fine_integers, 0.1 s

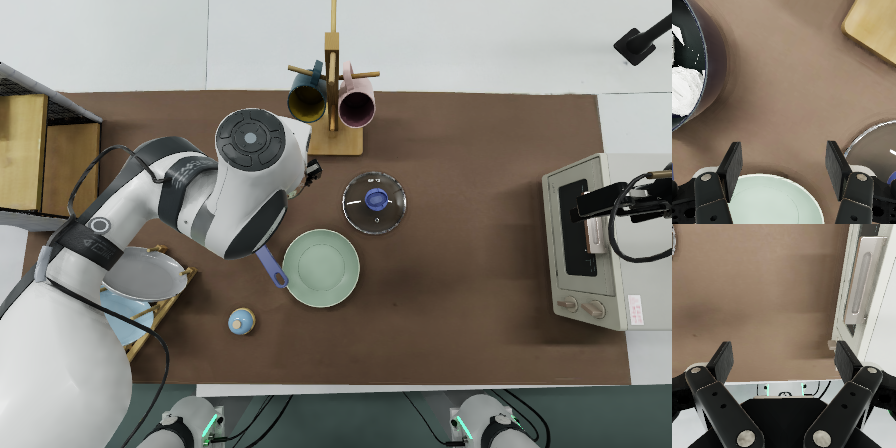R 519 -413 322, -13 -2 -99, -2 -100 2, 88. L 611 92 138, 9 3 -100, 47 -88 2, 66. Camera 458 -4 749, 12 0 -99, -1 -100 0
51885,-41271,32203,31163,-337,-2080,8758,61098,9228,13798,-30373,-7666,-1458,6594

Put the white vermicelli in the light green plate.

51885,-41272,32205,31163,-336,-2080,8760,59694,13823,14220,-29506,-10375,-1016,6557
